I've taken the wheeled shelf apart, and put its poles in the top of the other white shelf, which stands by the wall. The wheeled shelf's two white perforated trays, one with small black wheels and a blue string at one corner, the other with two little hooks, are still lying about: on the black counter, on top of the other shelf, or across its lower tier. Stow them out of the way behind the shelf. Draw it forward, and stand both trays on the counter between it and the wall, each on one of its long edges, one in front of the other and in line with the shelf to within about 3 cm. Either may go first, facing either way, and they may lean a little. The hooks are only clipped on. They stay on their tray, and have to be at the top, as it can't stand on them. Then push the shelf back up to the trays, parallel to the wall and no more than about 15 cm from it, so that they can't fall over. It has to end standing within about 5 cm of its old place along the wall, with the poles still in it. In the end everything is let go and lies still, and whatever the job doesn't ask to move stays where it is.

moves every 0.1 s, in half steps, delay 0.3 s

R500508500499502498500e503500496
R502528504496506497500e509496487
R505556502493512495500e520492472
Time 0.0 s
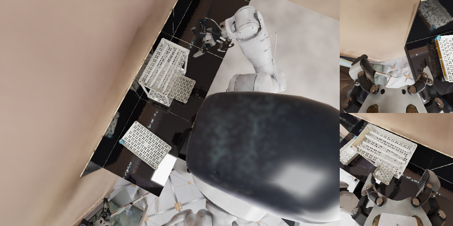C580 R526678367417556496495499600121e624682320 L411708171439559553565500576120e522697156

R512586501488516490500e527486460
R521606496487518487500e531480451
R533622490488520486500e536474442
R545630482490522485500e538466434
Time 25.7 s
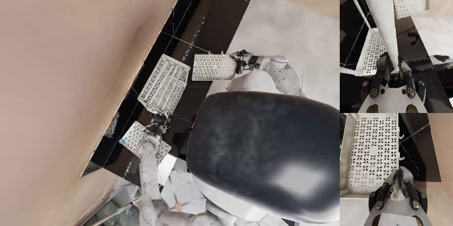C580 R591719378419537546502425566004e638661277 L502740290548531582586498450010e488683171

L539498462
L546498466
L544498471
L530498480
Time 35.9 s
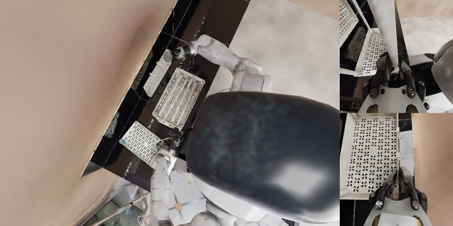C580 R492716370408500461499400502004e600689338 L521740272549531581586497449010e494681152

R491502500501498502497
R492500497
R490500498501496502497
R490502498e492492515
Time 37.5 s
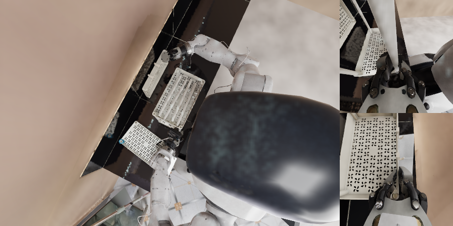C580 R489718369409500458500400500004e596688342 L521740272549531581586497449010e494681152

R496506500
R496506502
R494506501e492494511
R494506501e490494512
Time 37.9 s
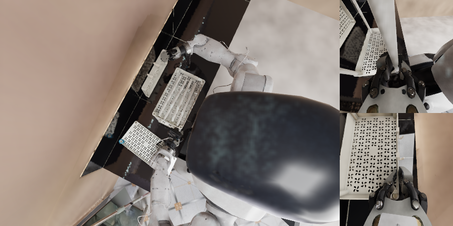C580 R488718370409500458500400499004e595688343 L521740272549531581586497449010e494681152

R495508503
R495506503
R496504500
R497506499
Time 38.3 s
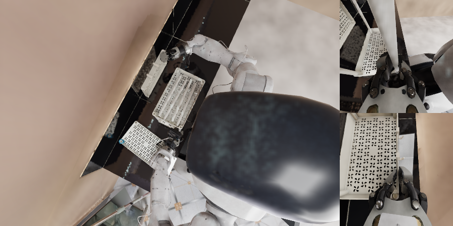C580 R486720371409500458500400499004e593687344 L521740272549531581586497449010e494681152

R499508498
R500510496
R500506496
R500504496e497494508
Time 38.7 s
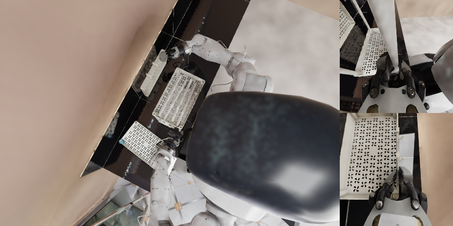C580 R486721372409500458500400499004e592687344 L521740272549531581586497449010e494681152

R501502497498498501532e497494508
R502502499499498498532
R501502497499498498523
R501502497500500500505
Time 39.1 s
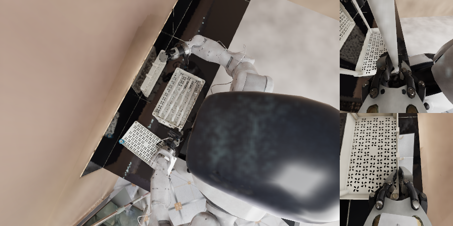C580 R486721371409499458501400500008e591687345 L521740272549531581586497449010e494681152

hold
hold
hold
hold
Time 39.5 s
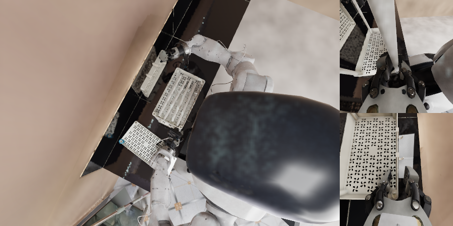C580 R486721371410499457501400500034e591687345 L521740272549531581586497449010e494681152

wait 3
R511500495
R520500490
R524500490
R522500491
R521500492
R519498493
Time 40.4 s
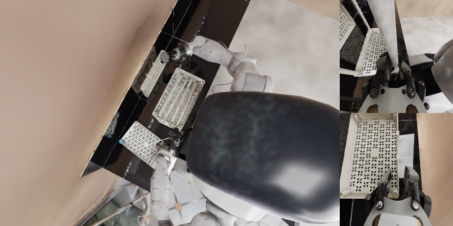C580 R488722369410499457501400500034e594687344 L521740272549531581586497449010e494681152

R518498495e519486506
R516498496e515484508
R511502495
R513494503
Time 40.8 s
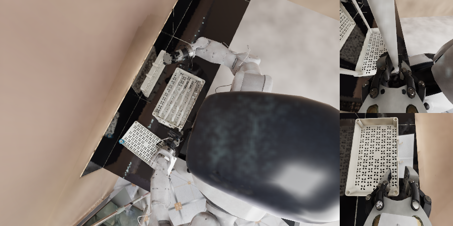C580 R492722368409499458501400500034e598686343 L521740272549531581586497449010e494681152

R515484512
R517480516
R519480515
R514486511
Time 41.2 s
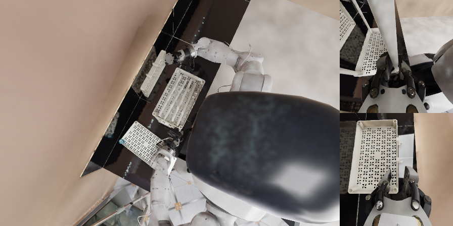C580 R495721368409499458501400500034e601683344 L521740272549531581586497449010e494681152

R505494506
hold
hold
hold
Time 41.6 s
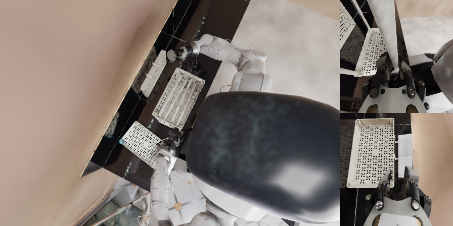C580 R498718370409499458501400500034e603681345 L521740272549531581586497449010e494681152

R503494505e501496502
R510482520499502498500e507494501
R520466539497508499500e518488500
R531448554498512501500e528482497
R540436562497514499500e534478496
R549420570499514498500e537472497
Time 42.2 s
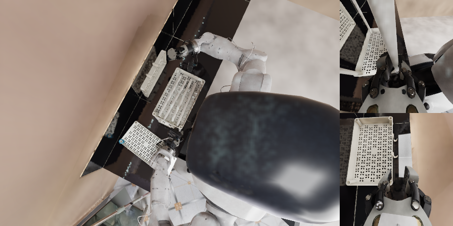C580 R499715373409499459500400501034e604680345 L521740272549531581586497449010e494681152

R553406570500512500500e538468499
R556396566501512502500e538464499
R554394558503512501500e537462497
R550392546504508500500e535462498
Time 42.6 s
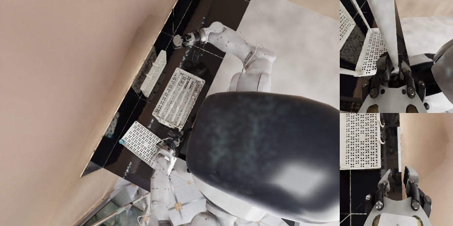C580 R507701386405499468500400504034e611676345 L521740272549531581586497449010e494681152

R547394535504506500500e530462498
R539402523506504499500e526464498
R530418514e521468498
R520438508e513476500
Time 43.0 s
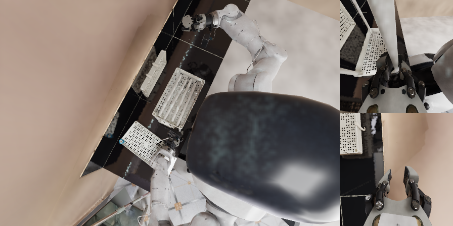C580 R518679398403498475501400503034e617669344 L521740272549531581586497449010e494681152

R511464504e509486500
R504486500e505494497
R501496497
hold
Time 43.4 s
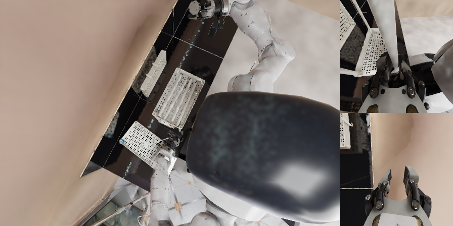C580 R523664401403499477501400501034e621663344 L521740272549531581586497449010e494681152

hold
hold
hold
L501500506
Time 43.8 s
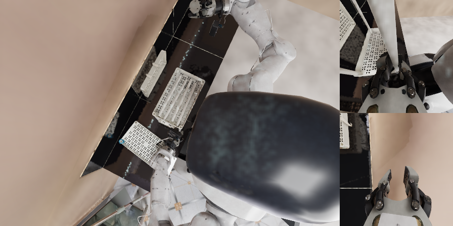C580 R523663401403499476501400500034e621663344 L521740272549531581586497449010e494681153

L503500510
L509500522
L514500531
L521500546
L523500554
L526500561
L525500563
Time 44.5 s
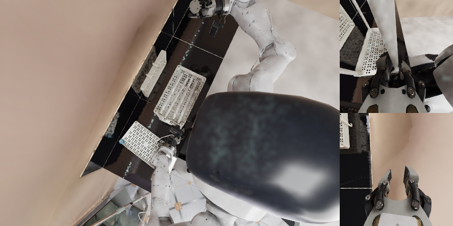C580 R523663400403499476501400500034e621663344 L523740277549531581586497449010e494683156

L525500563
L525500563
L525500563e523526554
L527500563e527524554
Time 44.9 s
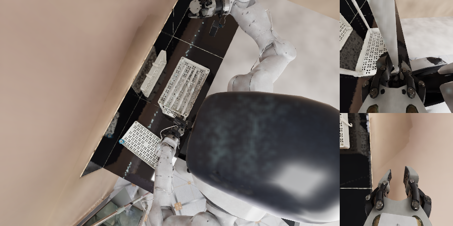C580 R523663400403499476501400500034e621663344 L529740289550531581586497449010e495687166

L525500563
L525500563
L525500563
L523500558
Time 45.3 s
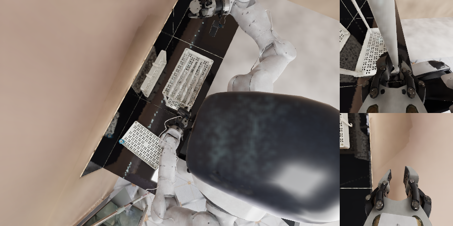C580 R523663400403499476501400500034e621663344 L534740302550531581586497449010e499692177

L516502537
L513502529
L514502531
L514500529
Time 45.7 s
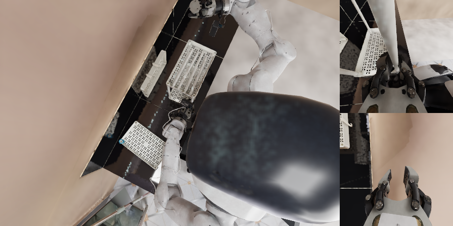C580 R523663400403499476501400500034e621663344 L539740313549531581586498449010e502694187

L512500523
L509502518
L506502513
L505500511
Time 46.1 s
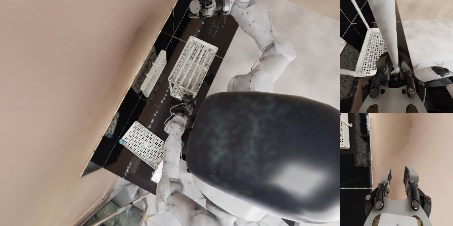C580 R523663400403499476501400500034e621663344 L541740319549531581586497449010e504694193

L506500513
L507500514
L507502514
L507500510
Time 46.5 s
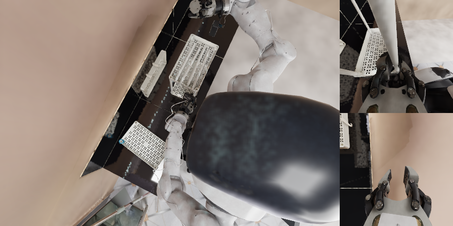C580 R523663400403499476501400500034e621663344 L542740322549531581586497449010e505694196

L504500504
hold
L503500501500502500540
L503500501500502500540
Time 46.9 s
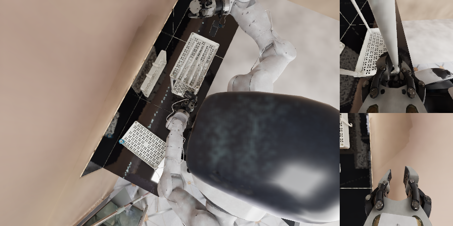C580 R523663400403499476501400500034e621663344 L543740324549531581586497449010e505694198

L500502500500500500537e509504500
L500502500500500500517e508504498
L498502501500500500505
hold
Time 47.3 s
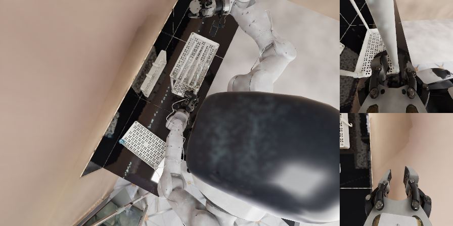C580 R523663400403499476501400500034e621663344 L544740324550531581586498448043e506694198

hold
hold
hold
hold
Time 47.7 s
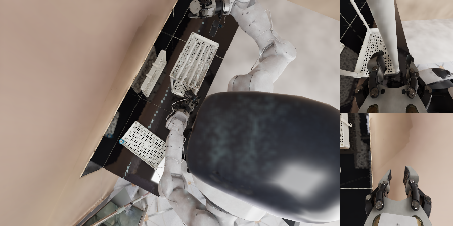C580 R523663400403499476501400500034e621663344 L543741324550531581586498448054e506694198

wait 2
L495496491
L490492485
L476488465
L466484450
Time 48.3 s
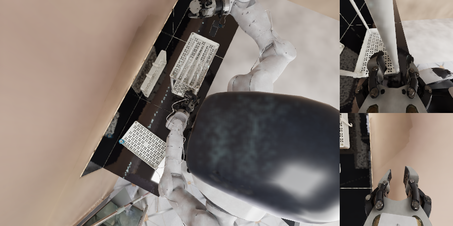C580 R523663400403499476501400500034e621663344 L543740324550531581585498448054e506694197

L452488448496492500500
L444492452493486499500
L454494463496486500500
L452500466493484499494
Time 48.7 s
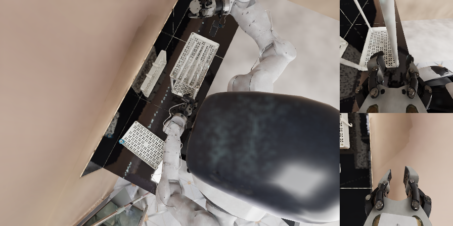C580 R523663400403499476501400500034e621663344 L538738316549531581586497449054e503694190

L444502464490480498494
L434504462490476498500e509502446
L461502477495486498500e511504468
L463502476495486498495
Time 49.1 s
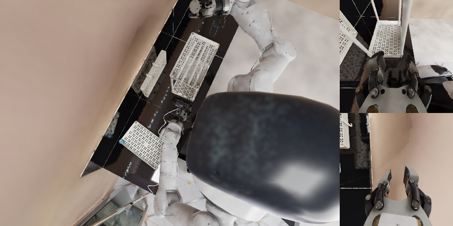C580 R523663400403499476501400500034e621663344 L528737309540535585591494459051e501694179

L449502465491480500495
L435506456488476499500
L442502455490478498495
L443500453490476498500
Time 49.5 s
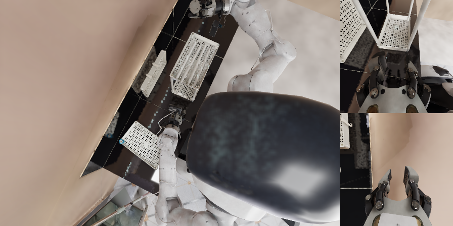C580 R523663400403499476501400500034e621663344 L518738303529540587596492472046e502693171

L447500453490476498500
L451498451491478500500
L451498446491476500500e521492453
L453498447490476498500e525492456
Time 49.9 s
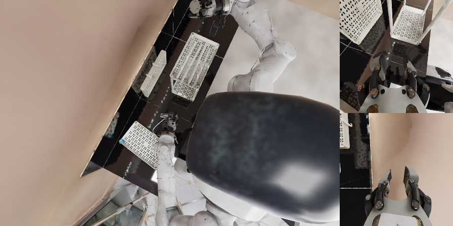C580 R523663400403499476501400500034e621663344 L505739294514546588599489489040e503691161

L459498445492476497500
L459494440493476499500
L461496441491478500500
L462496443493478499500
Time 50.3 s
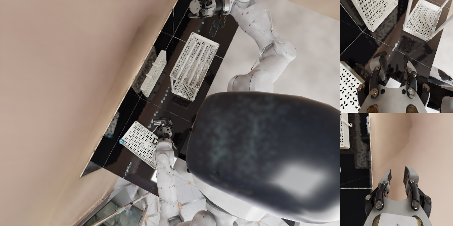C580 R523663400403499476501400500034e621663344 L495738284500552586599489507040e507690153

L462498438492476497500
L464500438490476498500
L468498437491476500500
L470498437493476499500
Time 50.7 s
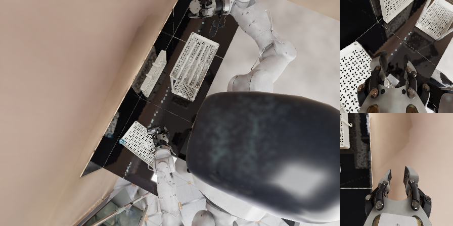C580 R523663400403499476501400500034e621663344 L487738272486556581596489525040e510686144

L472502436493478499500e528482466
L471504434491478500500e529482468
L474506430490476498500
L475504432493476499500
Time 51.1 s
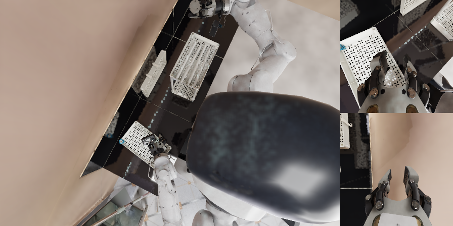C580 R523663400403499476501400500034e621663344 L479738259472561574590491542040e513681136

L479506432493476499500
L480506429491476500500
L480506429491478500500
L482506433493478499500
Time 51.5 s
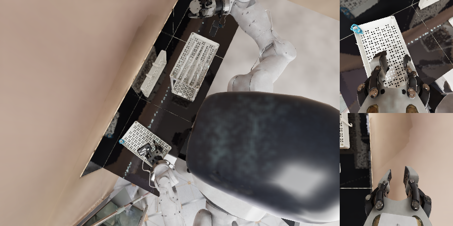C580 R523663400403499476501400500034e621663344 L473739245460565565582493558040e517677130

L484508441493480499500
L487506453495484498500
L489504461496488500500
L491502469496490500500
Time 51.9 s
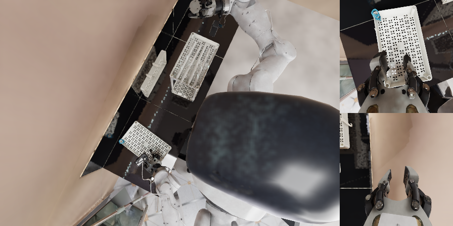C580 R523663400403499476501400500034e621663344 L469740231450568553571497571040e520672125

L497502481
L497500486500496500500e512498496
L496500484498494501500e512498496
L496502484497494499500
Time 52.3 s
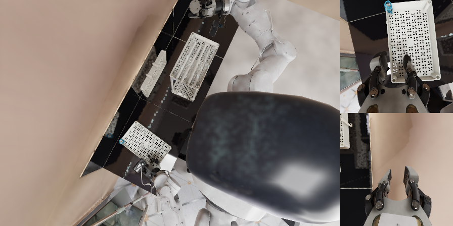C580 R523663400403499476501400500034e621663344 L467741224446570547565499576040e521669123

L498502487
L496500484497496499500
L496500484498494501500
L498502487
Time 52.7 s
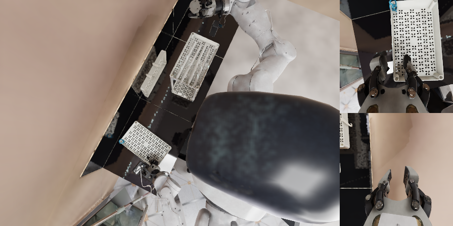C580 R523663400403499476501400500034e621663344 L466741221444570544562500579040e522669122

L498502492
L497500495
hold
hold
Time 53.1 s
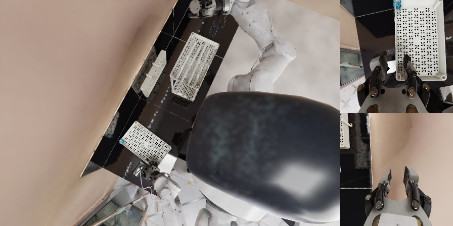C580 R523663400403499476501400500034e621663344 L465741219443570542560500580040e523668122

hold
L502506499
L502510499
L502520499
L503530501
L504538500
L505540502
